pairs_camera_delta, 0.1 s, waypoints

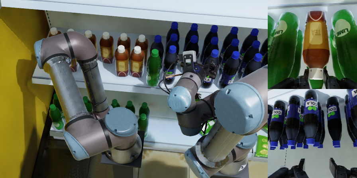R 281 -120 1317, 44 -53 72, -89 -38 26, 54. L -200 149 1857, 16 -42 89, -98 -15 11, 32. Camera 1792, 0 -57 -82

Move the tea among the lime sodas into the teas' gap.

R: rotation rx=+0.1 ry=+0.0 rz=-0.3 grip=-1 | L: position x=-6 y=+8 z=-32 rotation rx=-2.6 ry=-1.6 rz=-1.9 grip=-32
